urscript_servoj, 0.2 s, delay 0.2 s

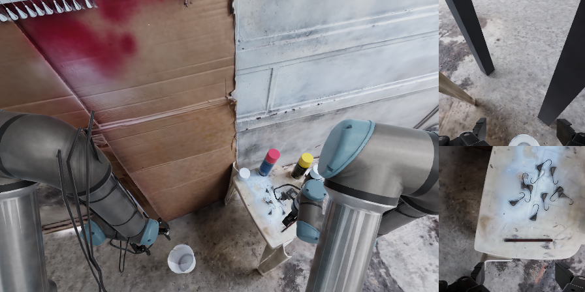R joints 79 -37 129 -182 -90 126, 440 -252 656, 0 0 -100, 69 -73 0, 88. L joints 87 -46 142 -163 -117 -38, 250 305 716, -38 -42 -82, -67 74 -8, 88. Camera 121 -12 1663, 56 11 -82, 11 -99 -6
servoj([1.3798, -0.6485, 2.2594, -3.1801, -1.5663, 2.1982]) # right
rq_move(0) # right
servoj([1.5180, -0.8106, 2.4834, -2.8389, -2.0355, -0.6645]) # left
rq_move(0) # left

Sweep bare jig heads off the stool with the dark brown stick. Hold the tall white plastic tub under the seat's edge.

servoj([1.5578, -0.6571, 2.3497, -2.8391, -2.0213, -0.6242]) # left
